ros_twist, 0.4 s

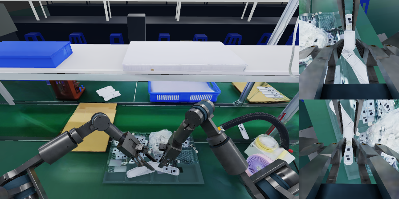R 392 -58 119, 7 24 -97, 96 -27 0, 16. L 401 -16 92, -17 -65 -75, -97 25 0, 35. Base. Camera 49 2 797, 78 0 -63, 0 -100 0

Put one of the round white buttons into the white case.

right_twist: {linear: {x: -0.005, y: 0.002, z: -0.006}, angular: {x: -0.01, y: 0.00, z: 0.03}}
right_gripper: {position: 0.000}
left_twist: {linear: {x: 0.000, y: 0.000, z: 0.000}, angular: {x: 0.00, y: 0.00, z: 0.00}}
left_gripper: {position: 0.015}
cmd_vel: {linear: {x: 0.000, y: 0.000}, angular: {z: 0.000}}
